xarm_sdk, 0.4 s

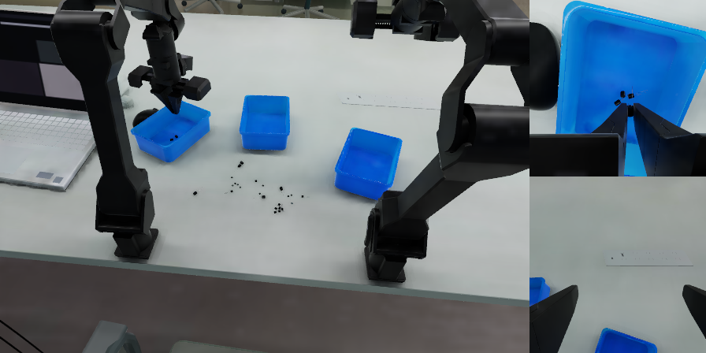R 351 -232 281, 76 -2 -65, -1 -100 1, 86. L 336 241 82, 0 0 -100, -25 -97 0, 4. Camera -341 -42 557, 70 6 -71, 10 -100 1
right.set_servo_cartesian([350.9, -232.3, 281.3, 178.8, -49.4, 0.4])
right.set_gripper_position(847)
left.set_servo_cartesian([336.0, 241.3, 82.4, -179.8, -0.1, -14.4])
left.set_gripper_position(38)

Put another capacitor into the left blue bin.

right.set_servo_cartesian([350.9, -232.3, 281.2, 178.8, -49.5, 0.5])
right.set_gripper_position(848)
left.set_servo_cartesian([336.2, 243.3, 82.7, -179.7, -0.1, -13.8])
left.set_gripper_position(169)
